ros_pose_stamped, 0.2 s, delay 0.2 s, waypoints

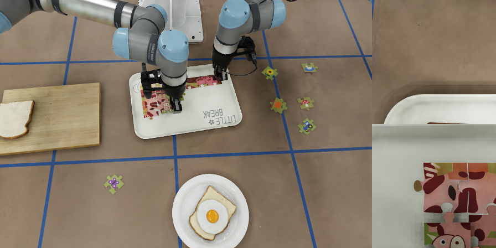R 416 -6 25, 0 0 -100, -99 -11 0, 45. L 303 163 17, 0 0 -100, 99 11 0, 0. Camera 852 -40 828, -41 8 -91, 8 100 5
right_pose: {position: {x: 0.4164, y: -0.0059, z: 0.0249}, orientation: {x: 0.747, y: -0.665, z: -0.001, w: 0.002}}
right_gripper: {position: 0.0447}
left_pose: {position: {x: 0.3028, y: 0.1629, z: 0.0172}, orientation: {x: 0.666, y: 0.746, z: -0.001, w: 0.000}}
left_gripper: {position: 0.0000}

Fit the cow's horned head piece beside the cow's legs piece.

right_pose: {position: {x: 0.4187, y: -0.0114, z: 0.0212}, orientation: {x: 0.745, y: -0.667, z: 0.001, w: 0.002}}
right_gripper: {position: 0.0348}
left_pose: {position: {x: 0.3030, y: 0.1654, z: 0.0163}, orientation: {x: 0.669, y: 0.743, z: -0.001, w: 0.000}}
